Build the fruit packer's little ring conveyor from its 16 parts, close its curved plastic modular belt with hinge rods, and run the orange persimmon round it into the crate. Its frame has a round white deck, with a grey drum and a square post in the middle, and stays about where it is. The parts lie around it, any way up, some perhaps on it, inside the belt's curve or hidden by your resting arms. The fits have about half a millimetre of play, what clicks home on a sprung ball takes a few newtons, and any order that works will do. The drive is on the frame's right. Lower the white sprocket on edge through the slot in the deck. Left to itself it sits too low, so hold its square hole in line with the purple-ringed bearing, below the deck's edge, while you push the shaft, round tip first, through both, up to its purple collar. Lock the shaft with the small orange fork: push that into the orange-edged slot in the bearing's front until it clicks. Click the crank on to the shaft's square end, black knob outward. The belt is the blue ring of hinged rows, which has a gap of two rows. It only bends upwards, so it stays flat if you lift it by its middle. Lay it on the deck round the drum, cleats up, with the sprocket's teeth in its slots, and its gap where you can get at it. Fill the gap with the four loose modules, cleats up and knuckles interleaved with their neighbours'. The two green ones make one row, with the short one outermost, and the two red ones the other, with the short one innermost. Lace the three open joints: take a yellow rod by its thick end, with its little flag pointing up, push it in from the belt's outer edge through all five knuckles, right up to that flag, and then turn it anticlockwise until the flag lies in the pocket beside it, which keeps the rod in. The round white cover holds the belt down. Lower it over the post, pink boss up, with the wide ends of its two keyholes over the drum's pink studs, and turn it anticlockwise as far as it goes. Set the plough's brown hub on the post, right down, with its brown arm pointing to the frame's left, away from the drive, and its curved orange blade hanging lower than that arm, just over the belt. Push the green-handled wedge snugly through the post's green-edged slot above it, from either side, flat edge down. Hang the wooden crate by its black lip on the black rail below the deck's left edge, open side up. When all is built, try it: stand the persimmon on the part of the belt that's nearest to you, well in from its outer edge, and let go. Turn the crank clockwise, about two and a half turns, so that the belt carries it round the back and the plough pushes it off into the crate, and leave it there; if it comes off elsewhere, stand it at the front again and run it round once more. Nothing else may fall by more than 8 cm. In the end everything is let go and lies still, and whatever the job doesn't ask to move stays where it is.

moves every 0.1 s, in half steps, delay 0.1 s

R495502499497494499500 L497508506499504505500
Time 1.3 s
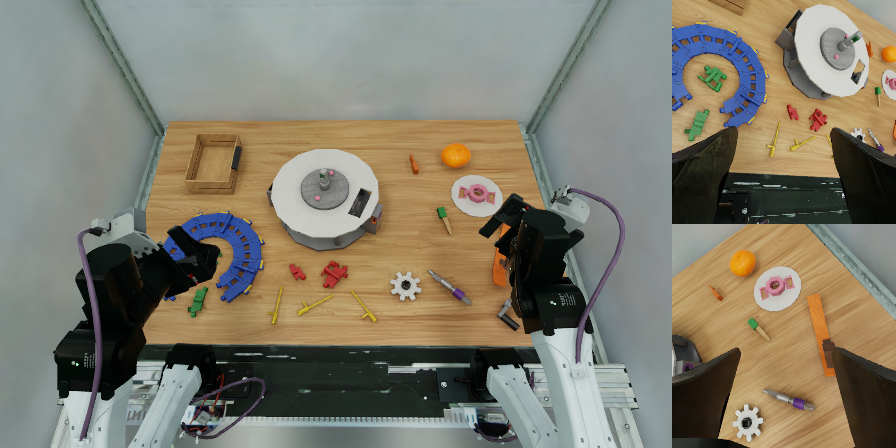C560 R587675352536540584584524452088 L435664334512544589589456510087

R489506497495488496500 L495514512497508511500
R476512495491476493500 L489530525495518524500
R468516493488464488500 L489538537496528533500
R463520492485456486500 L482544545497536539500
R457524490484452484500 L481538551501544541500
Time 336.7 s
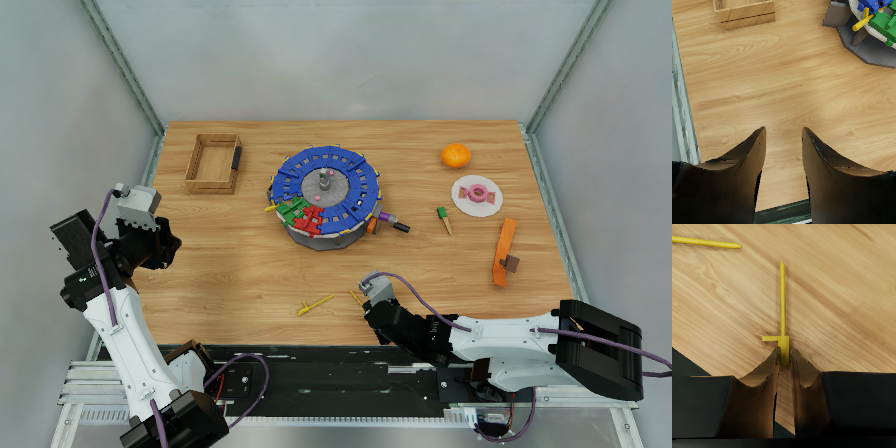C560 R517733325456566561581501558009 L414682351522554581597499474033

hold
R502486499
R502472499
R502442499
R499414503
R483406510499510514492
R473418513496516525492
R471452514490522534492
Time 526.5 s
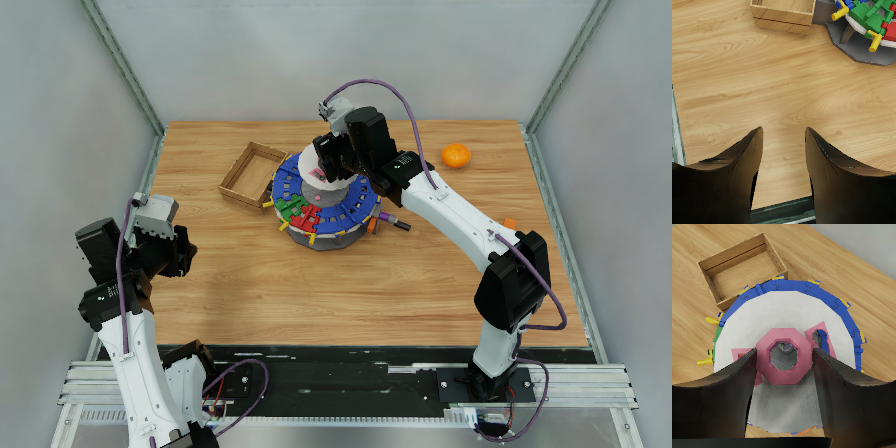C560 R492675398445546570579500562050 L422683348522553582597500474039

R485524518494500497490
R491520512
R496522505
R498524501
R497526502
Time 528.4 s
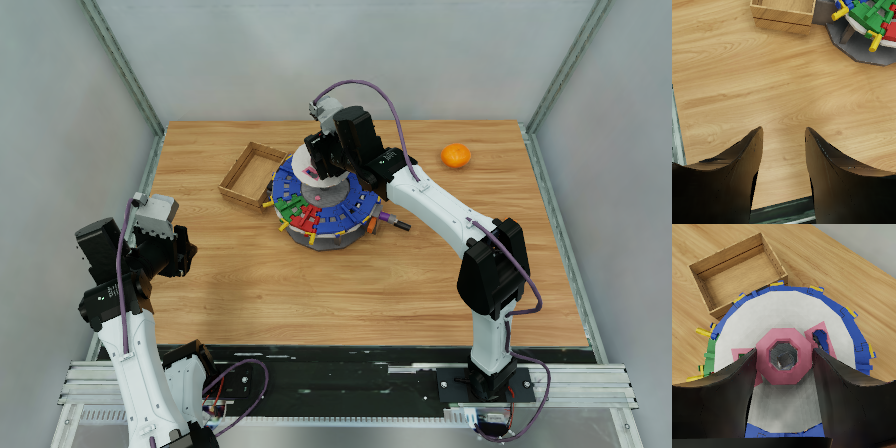C560 R489680403446548569579500562050 L422683348522553582597500474039

R502518496
R502516496
R502514496
R501510497
R501508497
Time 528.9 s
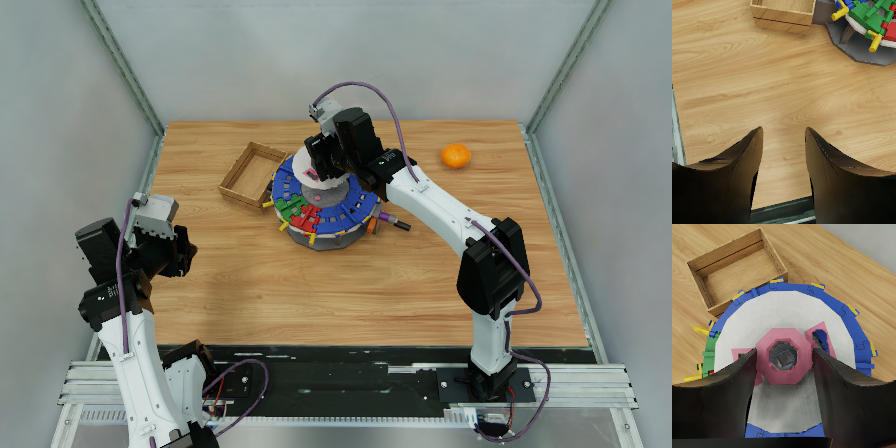C560 R489681402446548569579500562050 L422683348522553582597500474039

R501510497
R501510497
R501510497
R501510497
R501510497
R501508497
R501506497
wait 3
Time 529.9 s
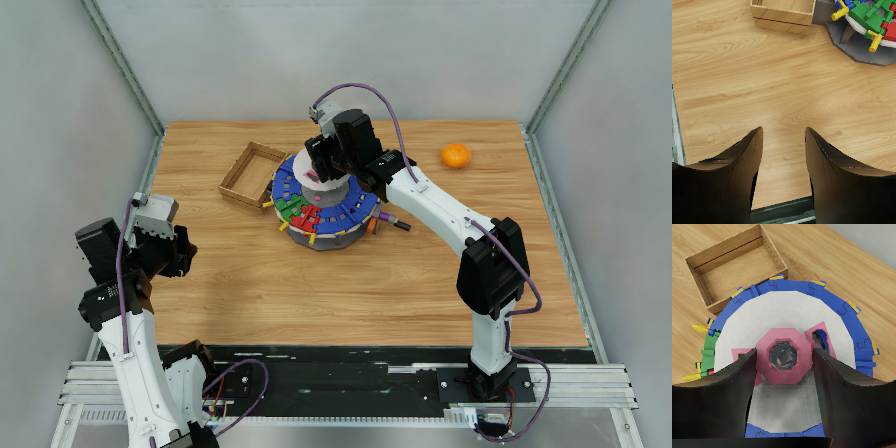C560 R489682402446549569579500562050 L422683348522553582597500474039

hold
hold
R501504502
R502508503
R502508503
R502504503
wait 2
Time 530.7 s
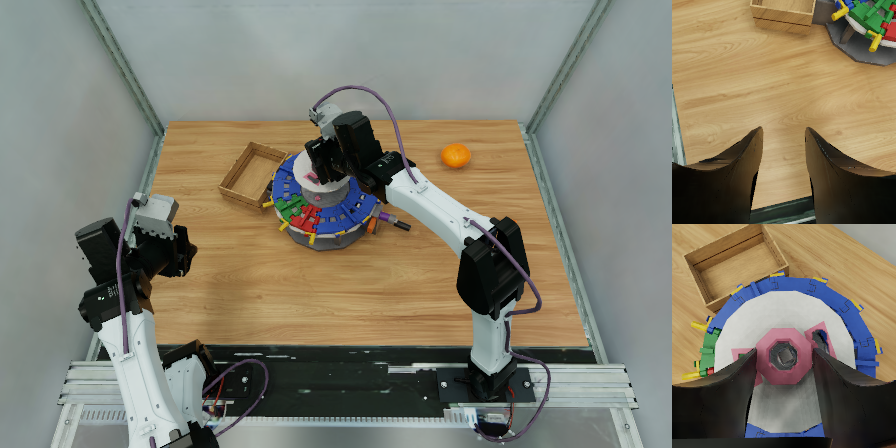C560 R489684402446550568579500562050 L422683348522553582597500474039

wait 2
R502502503
R501506502
R500512500
R500518500
R500516500
R501514502
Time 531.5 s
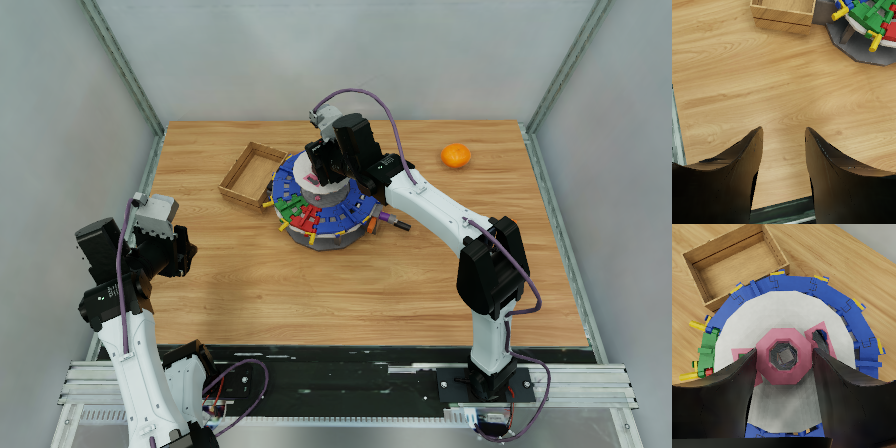C560 R489686402446550568578500562050 L422683348522553582597500474039

R499512503
R499510503
R499512503
R499514503
R501514502
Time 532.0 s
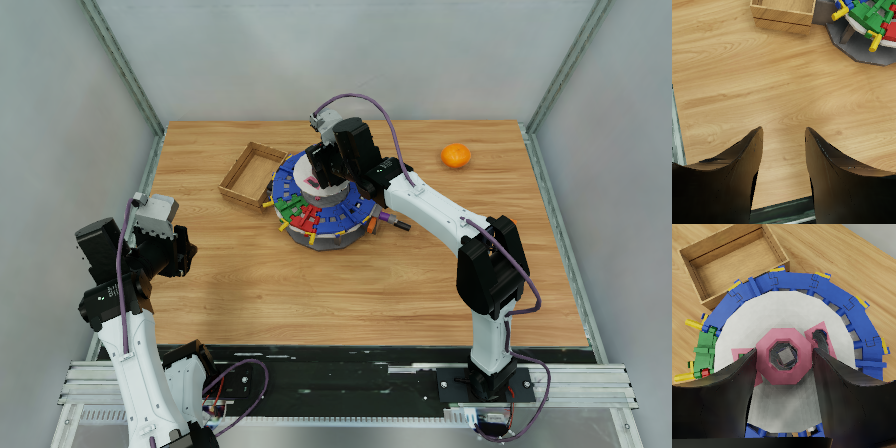C560 R489688402446549568578500562050 L422683348522553582597500474039

R500516500
R498516501
R498512501
R499512503
R499514503
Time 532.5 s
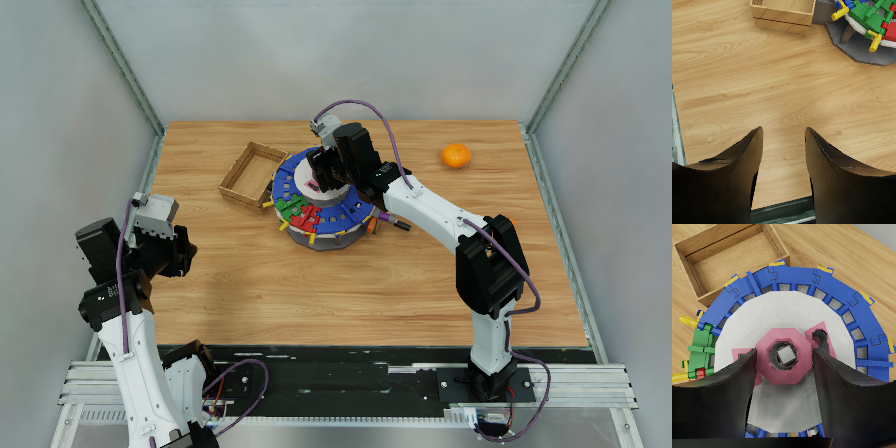C560 R489691402446550568578500562050 L422683348522553582597500474039

R501512502
R501510502
R501504502
hold
hold
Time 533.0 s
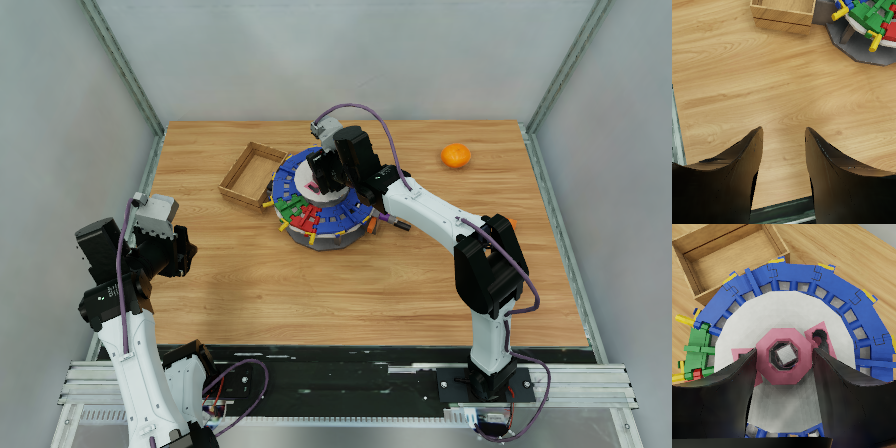C560 R489693402446549568578500562050 L422683348522553582597500474039

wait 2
R503506501
R504512502
R505514501
R504510502
R504504502
hold
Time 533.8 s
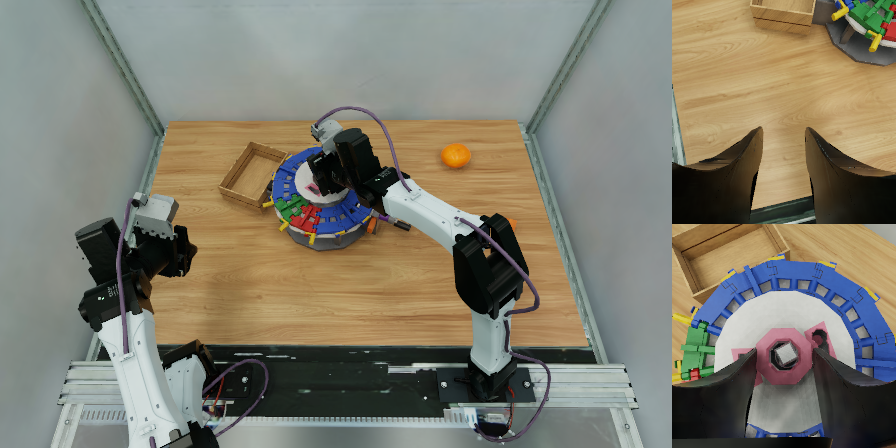C560 R489695402446549568578500562050 L422683348522553582597500474039

hold
R504500502
R504500502
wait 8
R500506500
R501512502
R501510502
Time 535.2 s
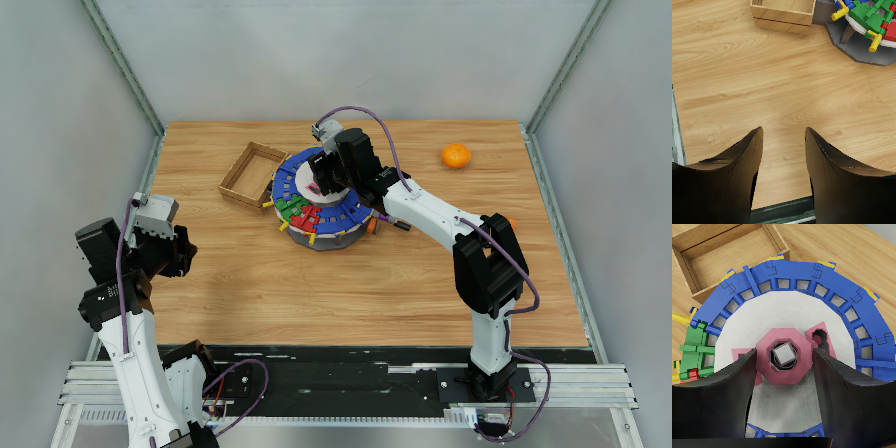C560 R489695402446549568578501562050 L422683348522553582597500474039

R501506502
hold
hold
hold
R500506500
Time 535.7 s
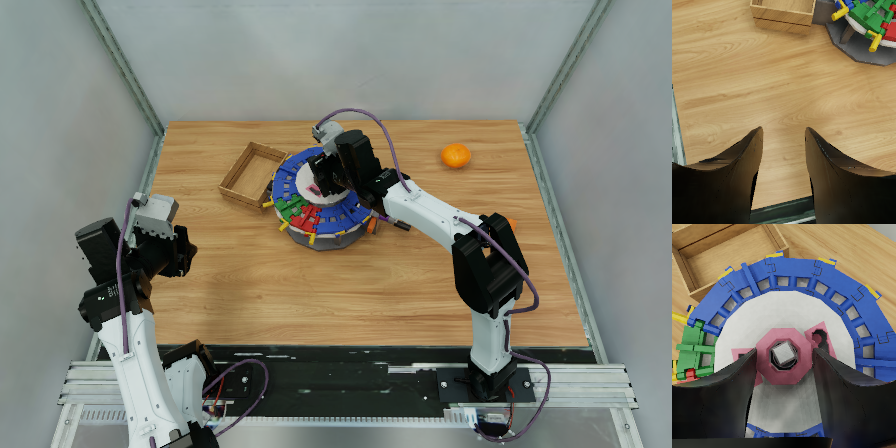C560 R489696402446549568578501562050 L422683348522553582597500474039

R501512502
R501518502
R501518502
R498516501
R498510501
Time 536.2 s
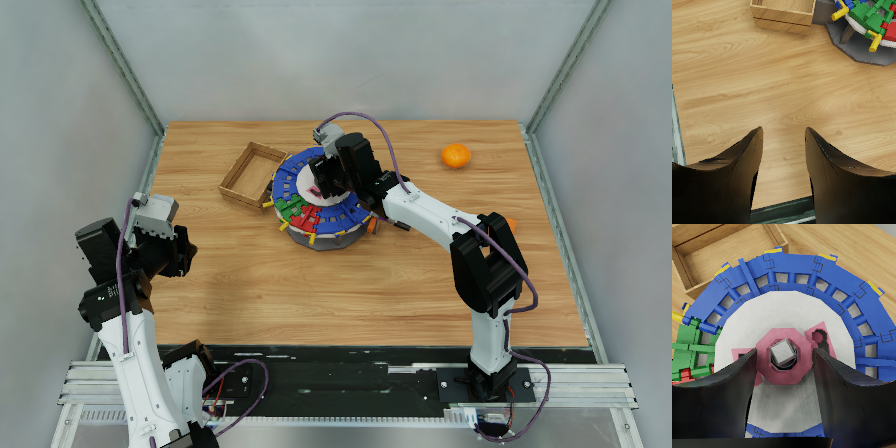C560 R490698402446549568578501562050 L422683348522553582597500474039

R500508500
R500506500
R499504498
R502504499
R500504500
R501506497
R502504499
R502506499
R502504499
R502504499
R502504499
R502504499
R502504499
R499504498
R502504499
R502504499
R502504499
R499504498
R502504499
R502504499
R499504498
R502504499
R502504499
R499504498
R499508498
R502510499
R502516499
R500520500
R502518499
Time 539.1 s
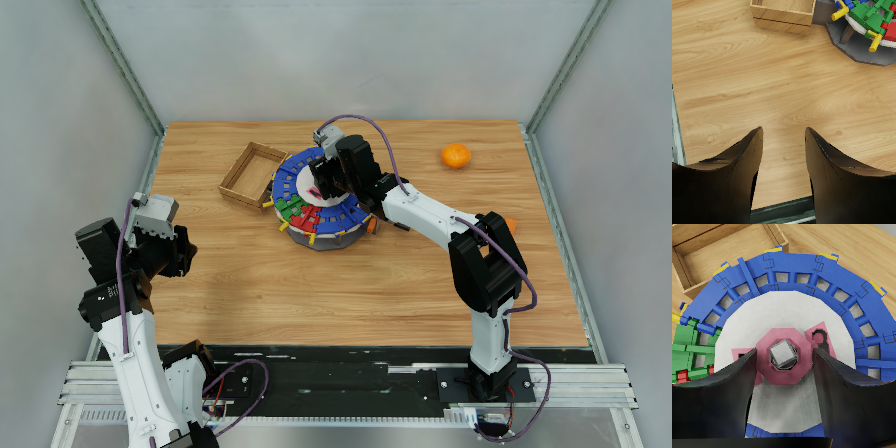C560 R489700402445548568578501562050 L422683348522553582597500474039

R502520499
R501520497
R502516499
R502514499
R502510499
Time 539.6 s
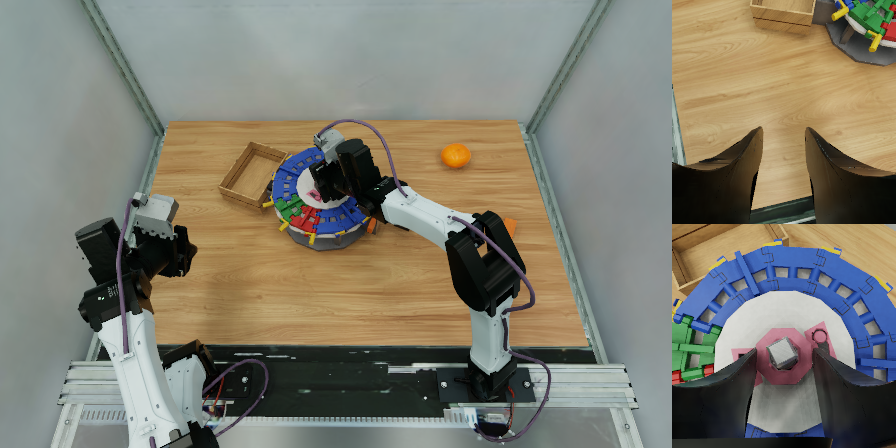C560 R489702402445548568578501562050 L422683348522553582597500474039

R502506499
R502504499
R501504497
R501504497
R502504499
R502504499
R502504499
R502504499
R502504499
R501504497
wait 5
R500502500499496498490
R500502500499490498490
R500502500499486498490
R499500498499482498490
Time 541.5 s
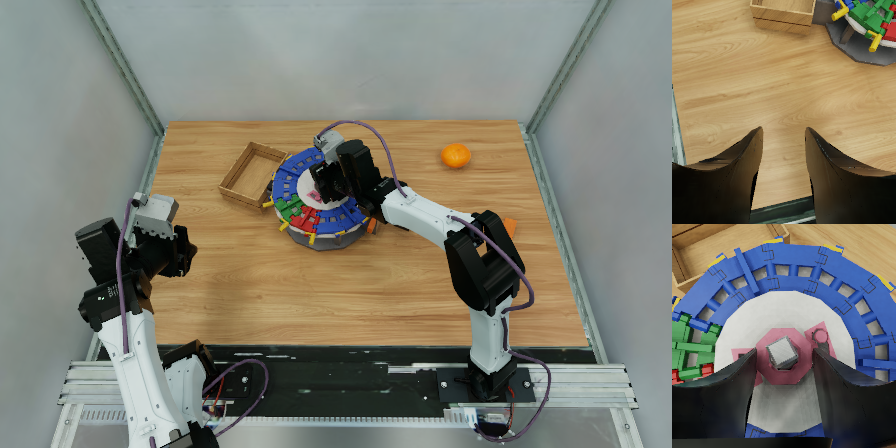C560 R489703402444548567577501564050 L422683348522553582597500474039

R499500498499480498490
R499500498499480498490
R499500498499480498490
R499500498500478496490
R499500498500478496490
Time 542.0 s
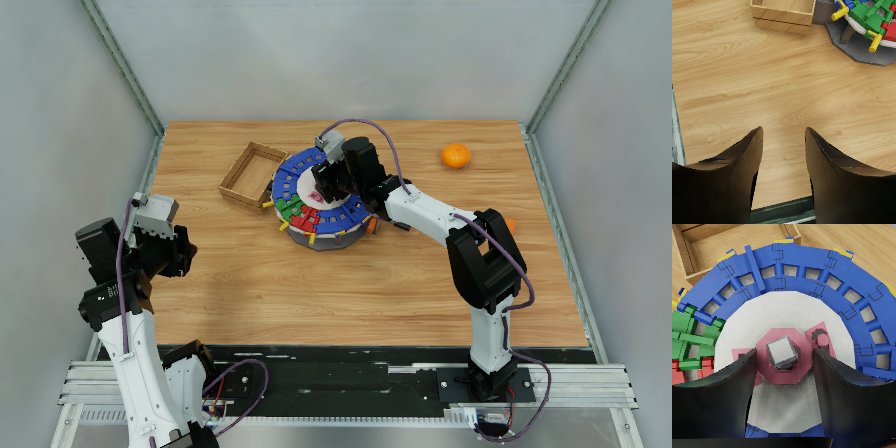C560 R489703402437548561570501571050 L422683348522553582597500474039

R499500498498478497490
R500500500498478497490
R500500500498478497490
R499500498498478497490
R500500500500478496490
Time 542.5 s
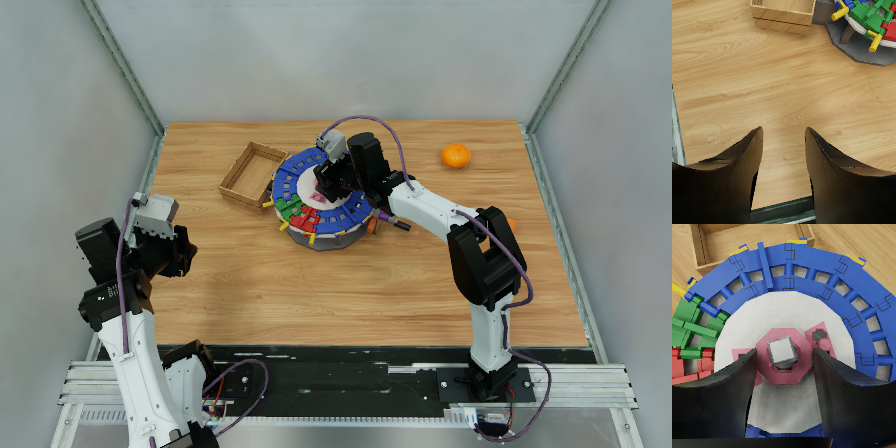C560 R489703402430548554561501579050 L422683348522553582597500474039

R499500498498478497490
R500500500498478497490
R499500498498478497490
R500500500498478497490
R499500498498478497490
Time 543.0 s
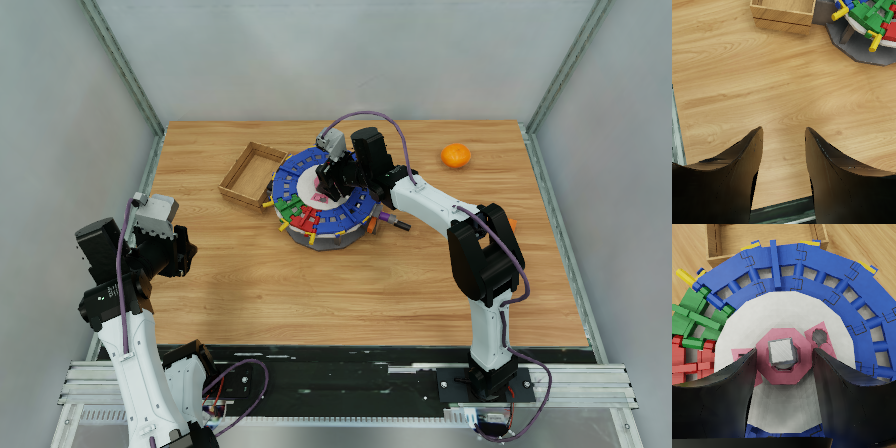C560 R489703402425548545552501585050 L422683348522553582597500474039

R499500498498478497490
R499500498499480498490
R499500498499480498490
R499498498501480497490
R499500498501478497490
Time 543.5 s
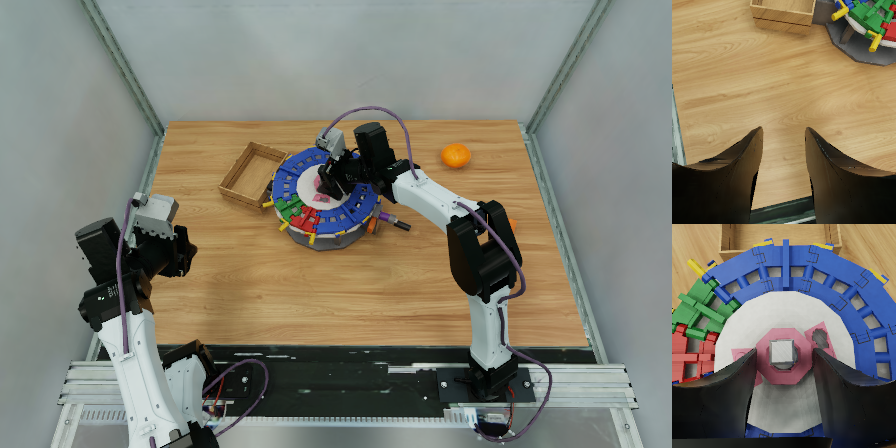C560 R489703402420548537542501591050 L422683348522553582597500474039

R499500498499482498490
R499500498501486497490
R499500498500488500490
R499498498500488500490
R499498498500488500490
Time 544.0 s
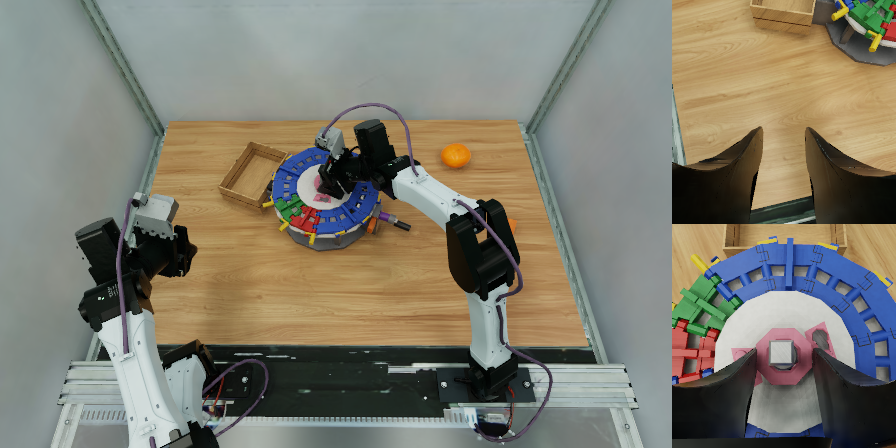C560 R489703402420549535540501591050 L422683348522553582597500474039

R500500500500494500514
R500500500500498500508
R500500500500498500506
hold
hold
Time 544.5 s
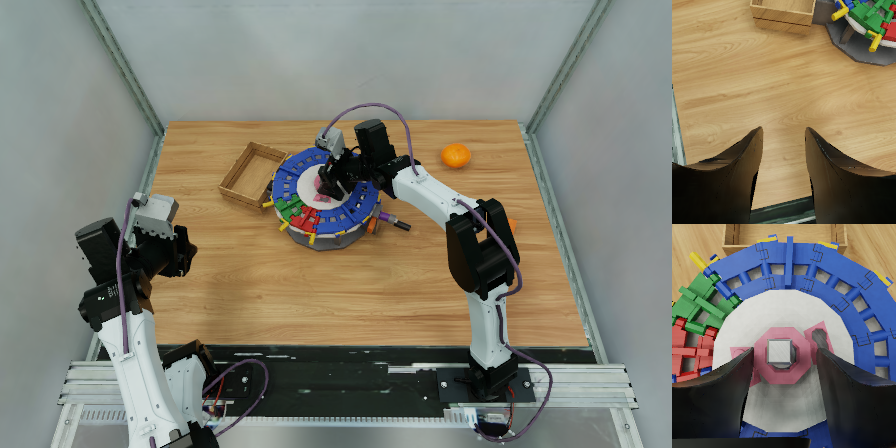C560 R489703402420549534540500592057 L422683348522553582597500474039

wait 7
R499492498 L508508518497502495500
R499484498 L517514537494504490500
R499468498 L526522561492504482492
R499452498 L525526578490502478492
R498438501 L524526588491498477494
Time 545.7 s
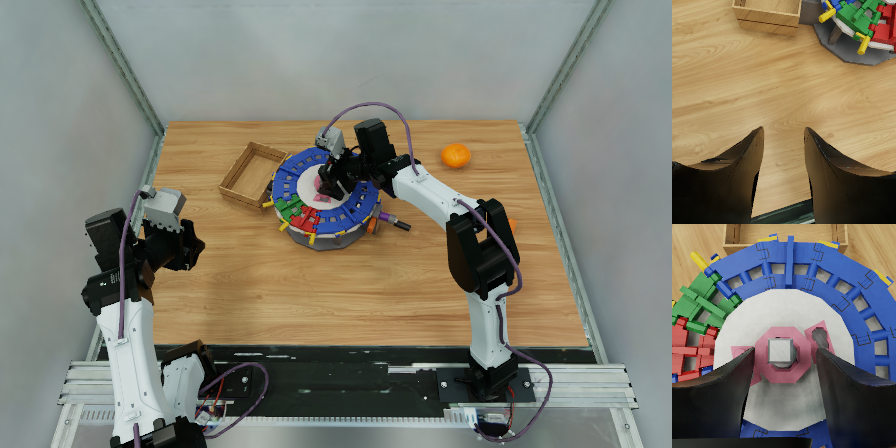C560 R489702402420550534540501592057 L427687354531556576594491468032

R499446498 L514516568495496484500
R505440493499502503500 L516510572497496483493
R512432488498504504500 L518504575499496482493
R515410486496506505500 L526510589497500479495
R513408490500506507500 L522502573499500482500
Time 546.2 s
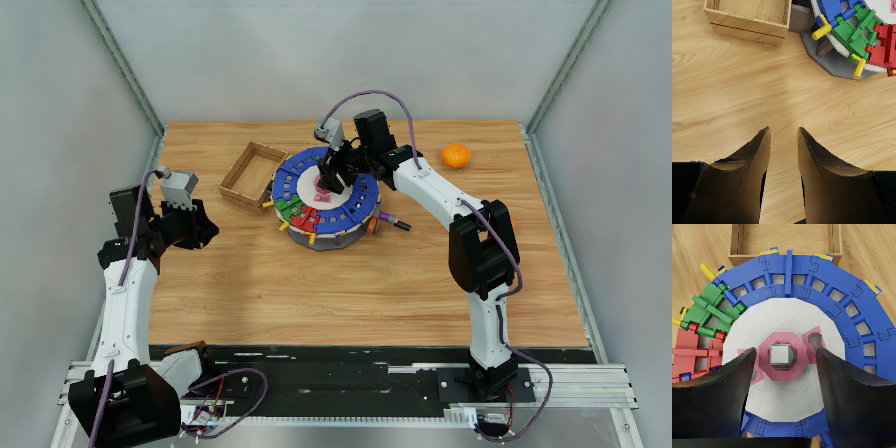C560 R489696402421551533540502592057 L431695367540560569592476469025

R522418482495514512500 L525496574502500480493
R534438471493520516500 L529490578503502477493
R544450465488526519500 L537496592501506474495
R537456476491524517500 L532498574500504479500
R533454485495526519500 L532498571499504478494
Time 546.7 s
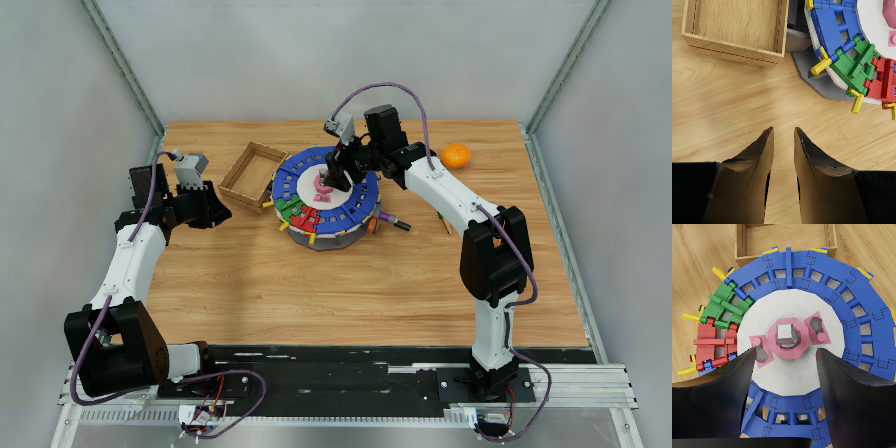C560 R495691398422550537547510587057 L436700380548560565588463469018

R534458487495528519500 L536494574500506477494
R542464480493532520500 L541498590498508473495
R535458489497528518500 L534500570499506478500
R535452493498530520500 L534502566498506476495
R535454493498530520500 L536498569497506474495
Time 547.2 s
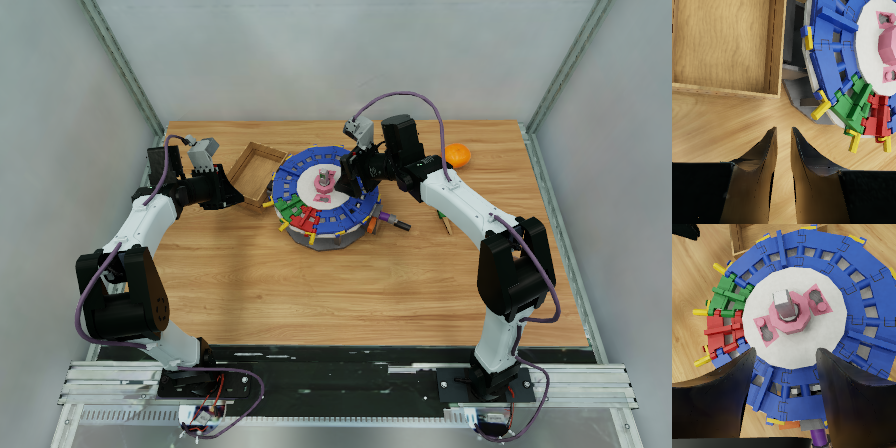C560 R501690394423548543557520580057 L441704392556557560582451469010

R545462485494534522500 L541500585496508473500
R535462489497528518500 L535500568496506477500
R536460490497528518500 L538504561495506475494
R536460490498530520500 L539502563494508474494
R544468484493534520500 L543502581494508471500
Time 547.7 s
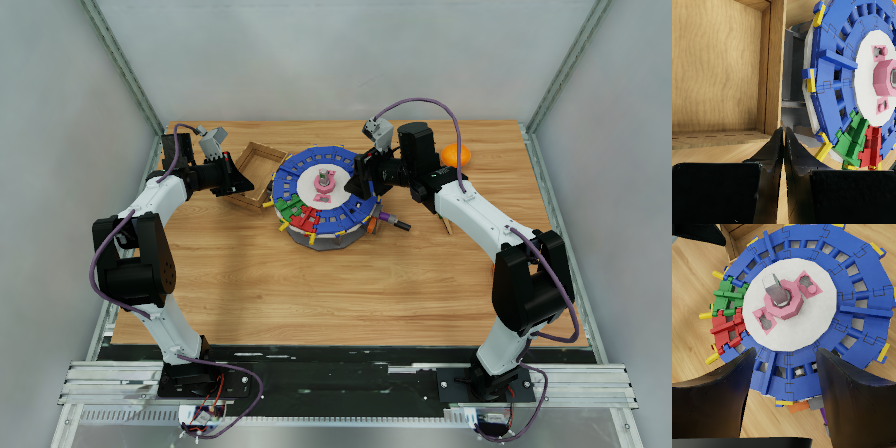C560 R508690391426545550566530569057 L447707406565552555574440470000

R537468488496528516500 L535504563496508477500
R544462488495534519500 L525498532497506483500
R554466482493540523500 L517486509498504489500
R570474473486546527500 L510476506503502494500
R576470472485550530500 L509478507504502495500
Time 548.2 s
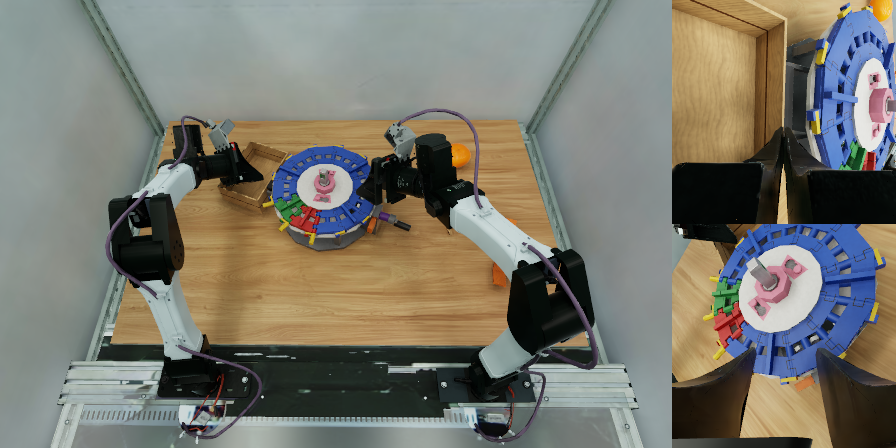C560 R518690386433545559574541553057 L450710413570549552568433470000

R574466475486552531500 L508484502
R572470472483552531500 L508484502
R572476472483552531500 L508484502
R574480473481552532500 L508484502
R577488469479552531500 L508484502
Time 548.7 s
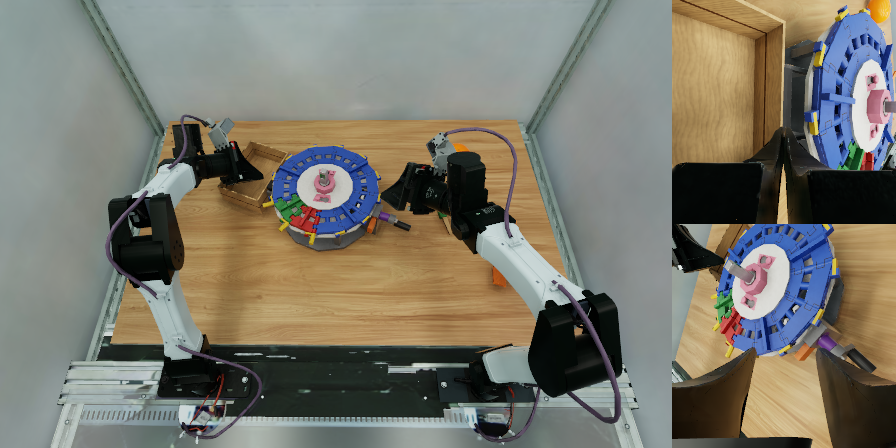C560 R532687380444542571577558526057 L450710413570549552568433471000

R576492467478552529500 L508484502
R576496463475550529500 L508484502
R576500460473550530500 L506484503
R576506460472550528500 L504486502
R577510457471550529500 L502488503
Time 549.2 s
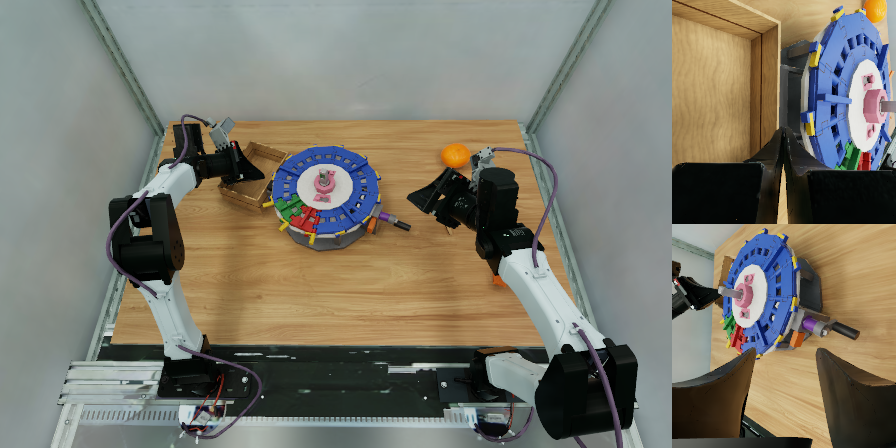C560 R546684374458543580570571498057 L451709413572547551567432470000

R574514457471550529500 L500490504
R576514456471550529500 L500490504
R575516454470550527500 L500490504
R574518452468550528500 L499492503
R572520453468548528500 L499492503
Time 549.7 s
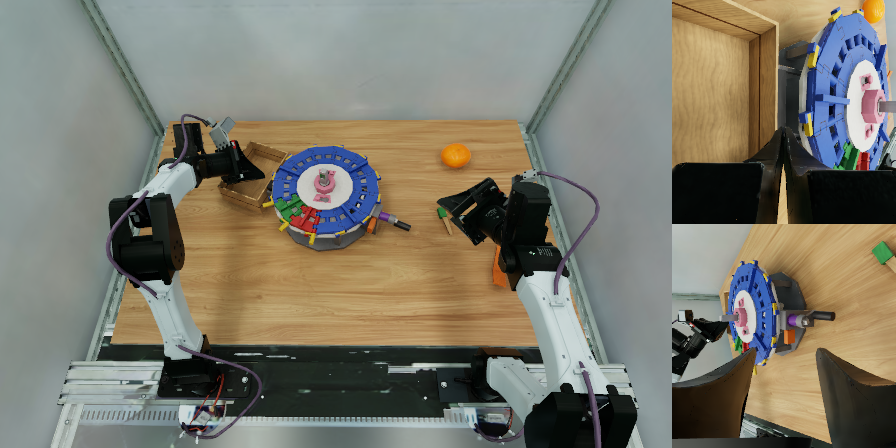C560 R561684367474550583554579470057 L451709413572547551566432470000

R571520451469548530500 L499492503
R569516452471546529500 L499492503
R564508451472546531500 L499492503
R560502451474544531500 L499494503
R558494452476542530500 L498494501
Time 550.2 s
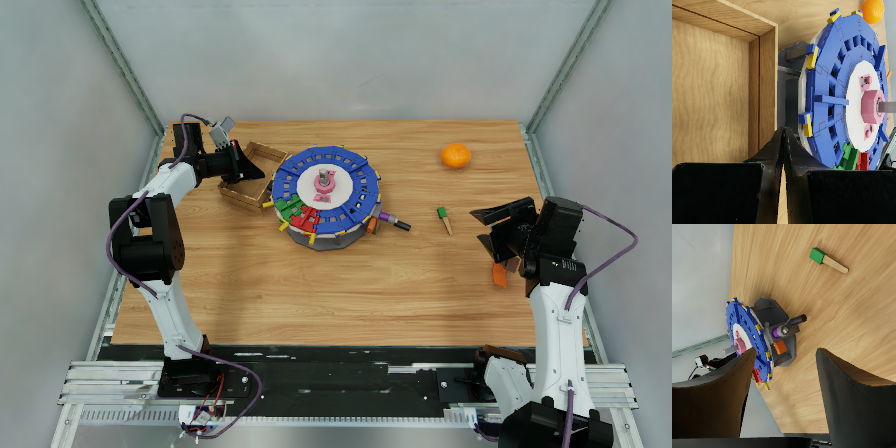C560 R576688360491562578528577442057 L451708413572547551566432469000

R559490454478542529500 L498494501
R557490455478540529500 L498494501
R554494454478540529500 L498494501
R553498455477540532500 L498494501
R553508455477540532500 L498496501
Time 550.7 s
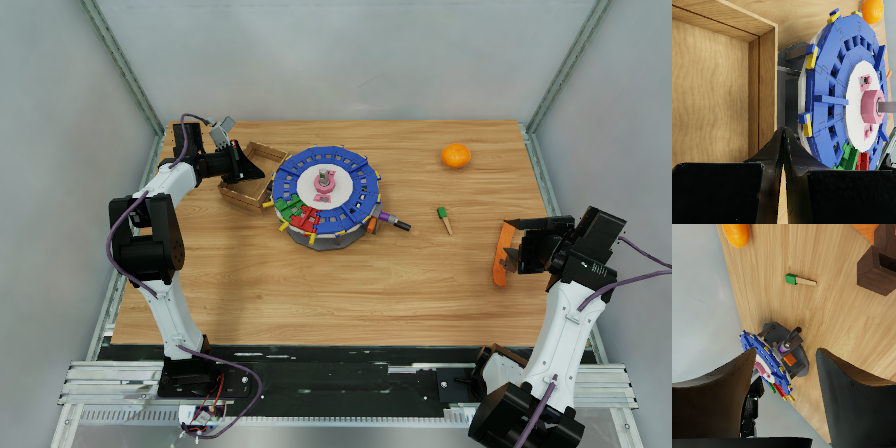C560 R591687352502571570498570429057 L451708413572547551566432469000

R553516455477540532500 L498496501
R535544465480530526500
R520566474486522520500
R506578483492514514500
R503568489494510510500 L500496500
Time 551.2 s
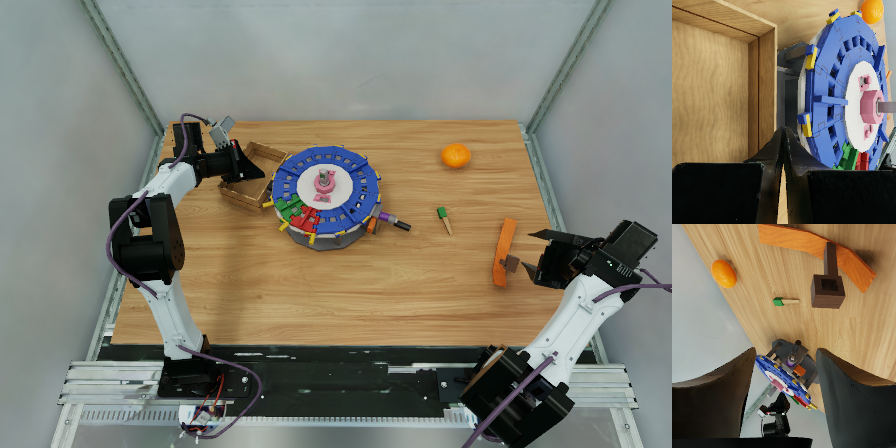C560 R599696346504580560475559423057 L451708413572547551566432469000

R505552497500508504500 L500496500
R507540505504506500500
R506544506
R505540504
R506530506
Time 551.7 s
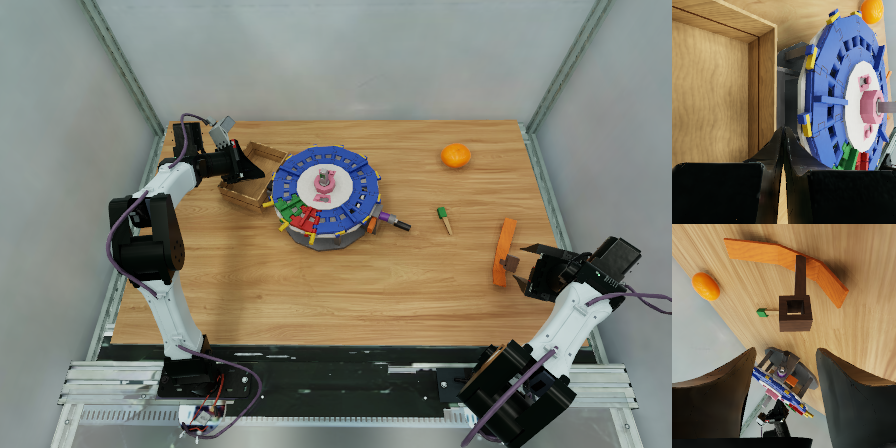C560 R599705345503581559473558423057 L451708413572547551566432469000

R503524505
R502524503
R501524502
R501524502
R499526503
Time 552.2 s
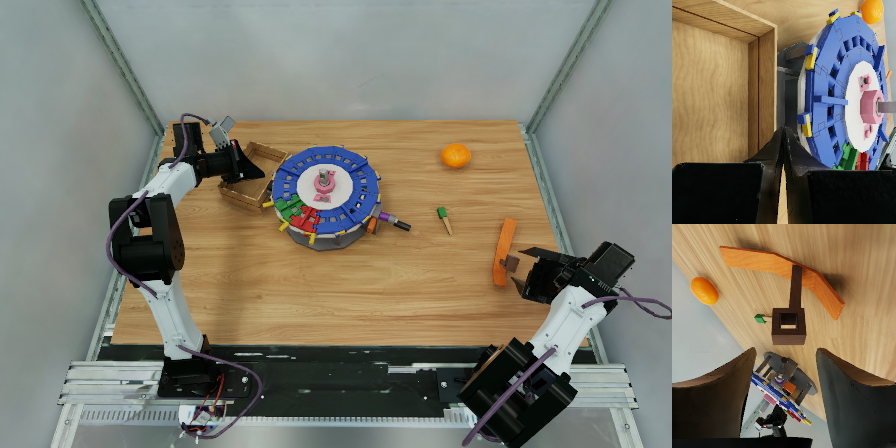C560 R600709345504580560473559424057 L451708413572547551566432469000

R498520501
R498514501
R498508501
R498508501
R497508499
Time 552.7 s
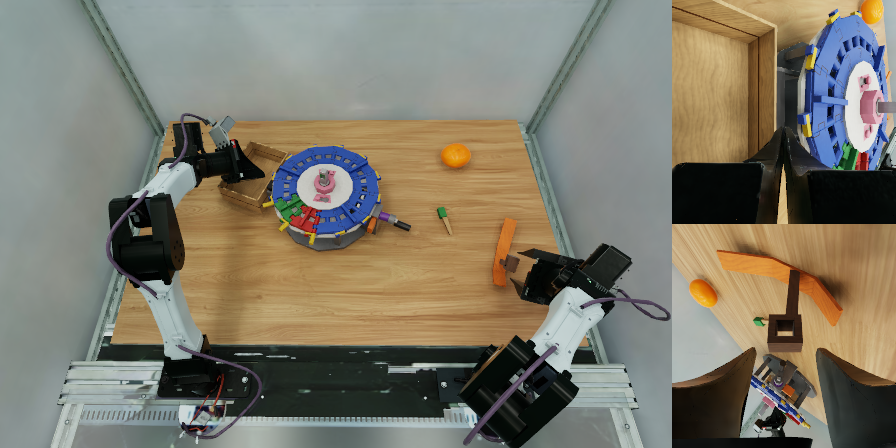C560 R600710346505579561473560424057 L451708413572547552566432469000

R497510499
R495510499
R495510499
R495508499
R495508499
R495508499
R495508499
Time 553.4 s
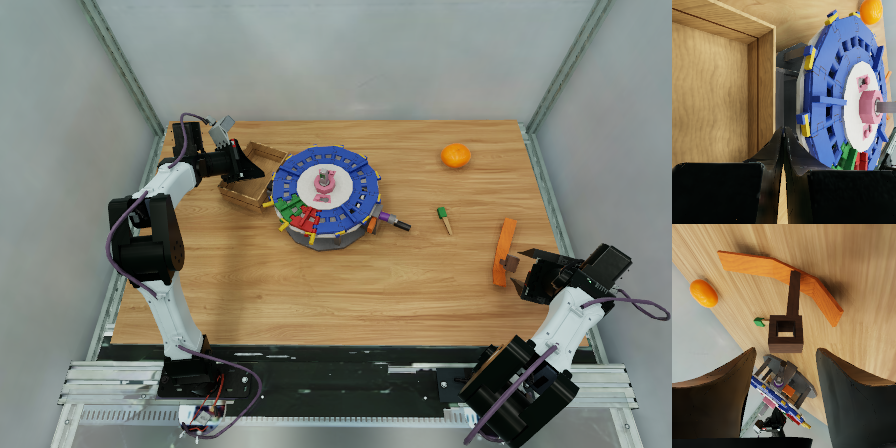C560 R600710346505579561473560424057 L451708413572546552566432469000

R495508499
R496508498
R499504498
hold
hold
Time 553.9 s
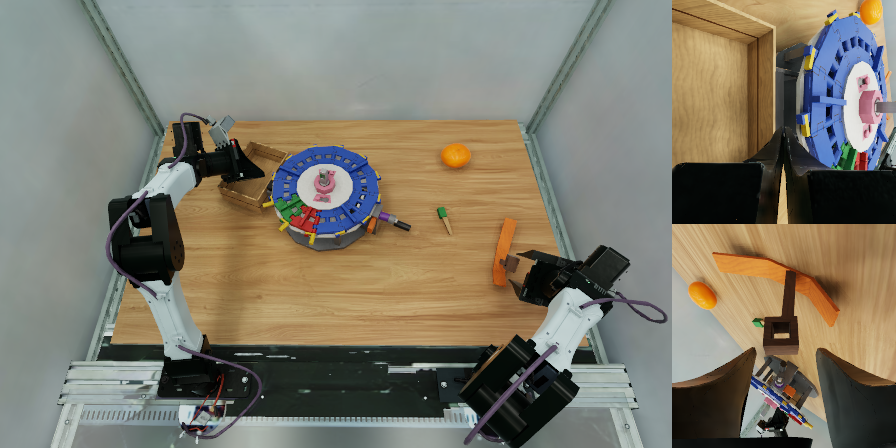C560 R600712345504580560471559424057 L451708413572546552566432469000

hold
R500502504
R502506511
R503516517
R505524520
R507526519
R510522517
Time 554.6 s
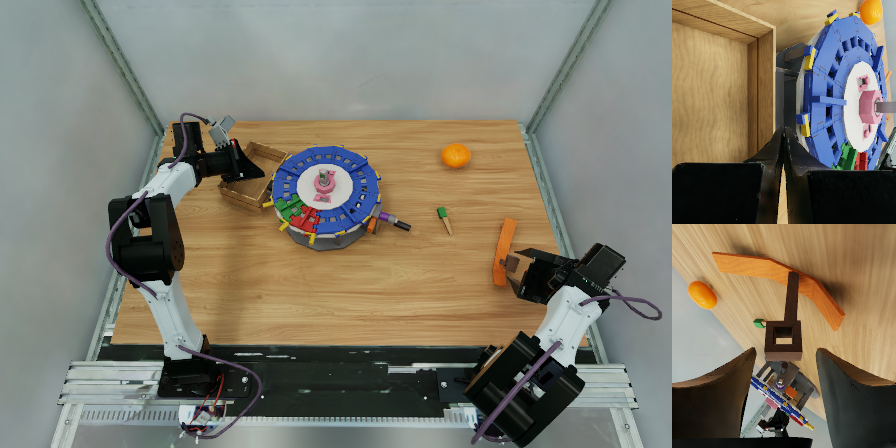C560 R599714348503580561471558424057 L451708413572546552566432469000

R512518516
R512518516
R510518513
R509516511
R509516511
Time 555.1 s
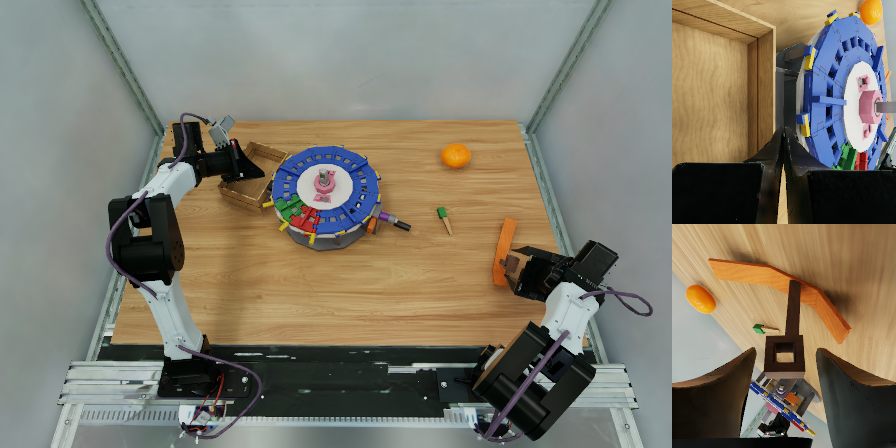C560 R600717351503579561471559425057 L451708413572546552566432469000

R510512508
R509510504
R507506500
R506506499
R506506499
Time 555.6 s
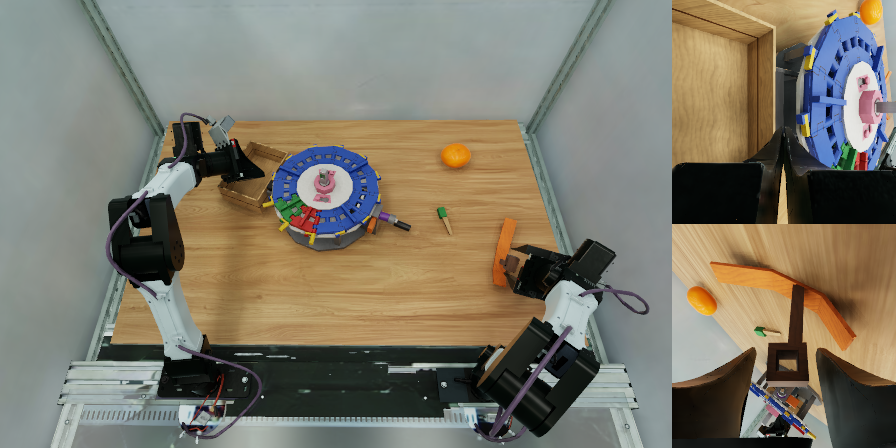C560 R601718352503579562471560425057 L451708413572546552566432469000

R505506497
R503508498
R505508497
R505508497
R505506497
R505506497
R505506497
R505506497
R505506497
R503506498
R502506499
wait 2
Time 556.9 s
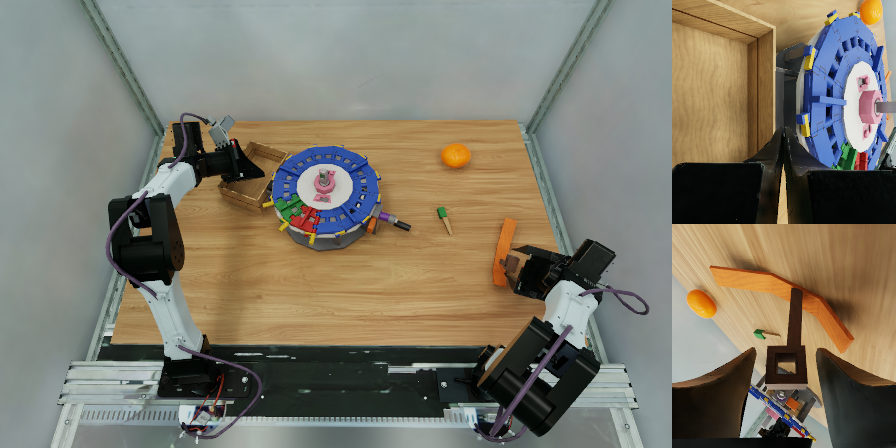C560 R601718352505579561471559425057 L451708413572546552566432469000

hold
R500502500499500503460
R500500500499500503460
R500500500501500502472
R500498500500500500484
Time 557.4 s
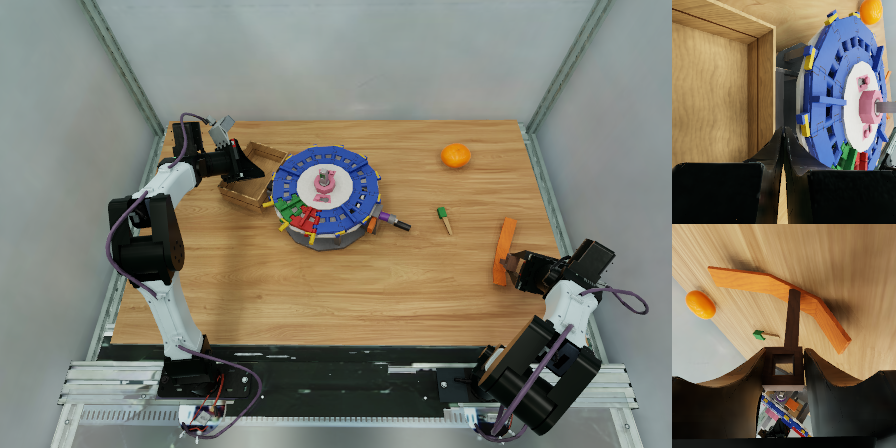C560 R601719352504580560471559425034 L451708413572546552566432469000

R500500500500500500485
R500500500500500500484
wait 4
L502504499
L504506500
L509510499
L512514497
L512518497
L511520498
L510520501
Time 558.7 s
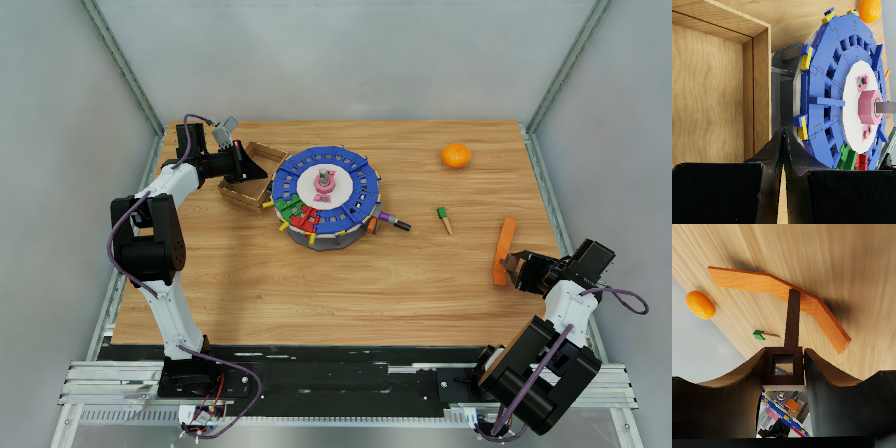C560 R601719352504580560471559425034 L454709413573546551566432468000

L507520500
L505524501
L504526500
L503528501
L500532500
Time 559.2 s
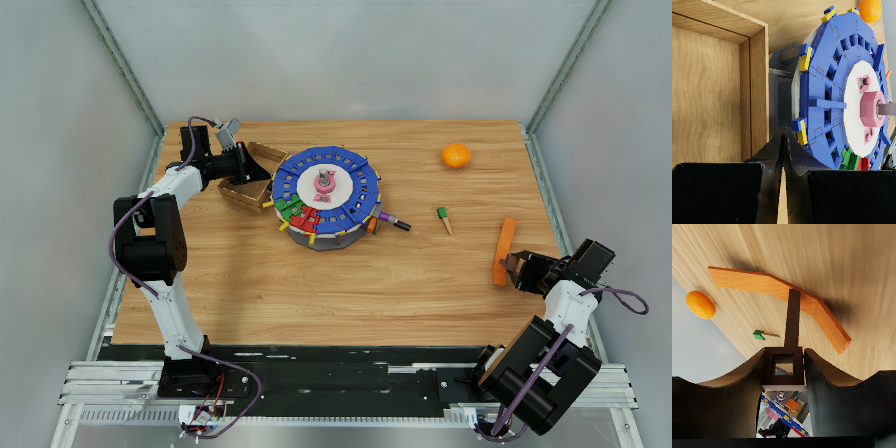C560 R601719352504580560471559425034 L455710413573545552566432467000

L500534500
L500536500
L500534500
L500532500
L498530501494498501500
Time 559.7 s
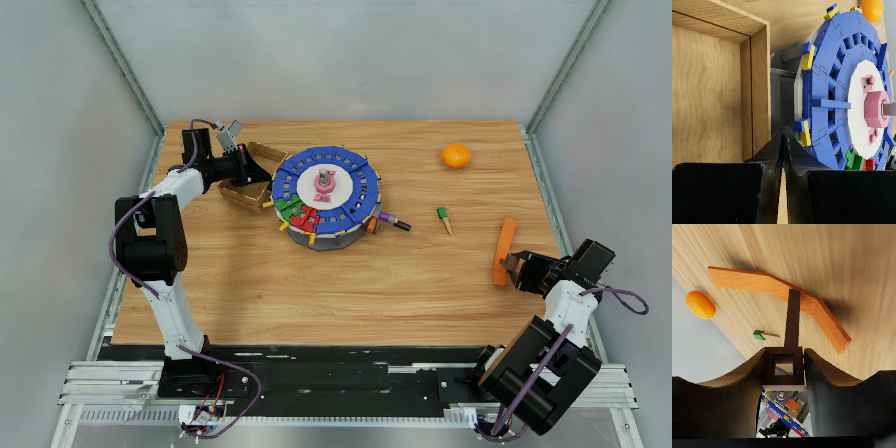C560 R601719352504580560471559425034 L456711413573545552566432467000

L497530499494498501500
L499532498494498501500
L499532498494498501500
L499532498493498500500
L497530499493498500500
L497530499494498501500
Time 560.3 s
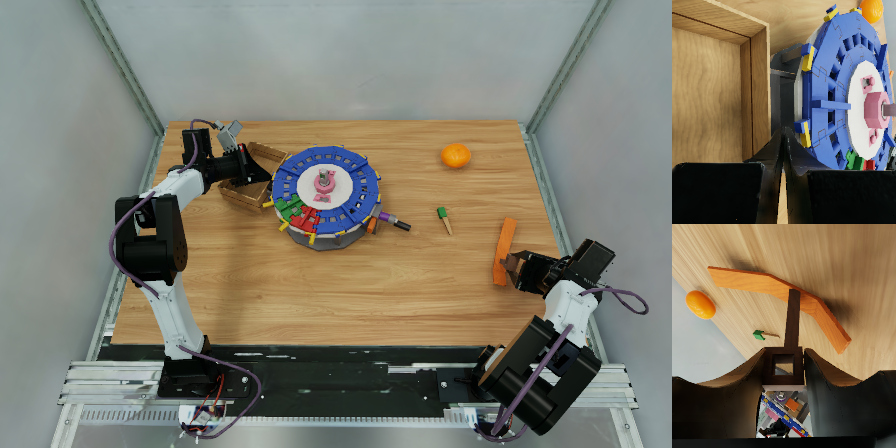C560 R601719352504580560471559425034 L456711413572544553566432467000

L499532498494498501500
L498532497494498501500
L498532497494498501500
L498530497492500502500
L497528499494500501500
